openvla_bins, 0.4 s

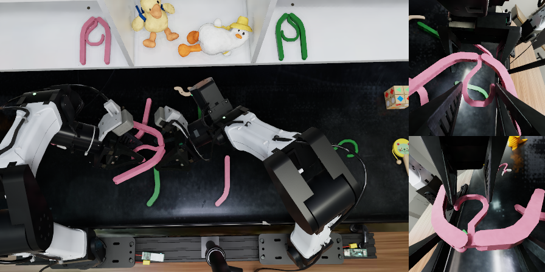R -106 40 812, -87 43 26, -12 -68 72, 86. L -152 34 782, 84 26 47, 20 67 -72, 46. Camera 891, 1 -24 -97

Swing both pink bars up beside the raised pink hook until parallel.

128 128 128 129 128 127 237 129 129 128 127 127 131 0
